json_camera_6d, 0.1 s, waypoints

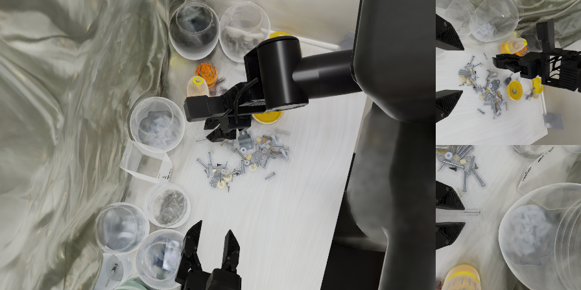R -16 -34 1034, -36 27 89, -20 -96 21, 17. L -9 171 814, 10 -62 78, 94 33 14, 56. Camera 1049, 0 -21 -98
{"right": {"position": [-0.016, -0.034, 1.034], "rotation": [-0.909, 0.105, -0.404, -0.203, -0.957, 0.207], "gripper": 0.017}, "left": {"position": [-0.009, 0.171, 0.814], "rotation": [0.338, -0.714, -0.613, 0.935, 0.326, 0.136], "gripper": 0.056}}

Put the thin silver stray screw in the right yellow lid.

{"right": {"position": [-0.016, -0.028, 1.032], "rotation": [-0.903, 0.131, -0.410, -0.233, -0.950, 0.210], "gripper": 0.016}, "left": {"position": [-0.009, 0.171, 0.815], "rotation": [0.338, -0.714, -0.612, 0.935, 0.327, 0.135], "gripper": 0.056}}
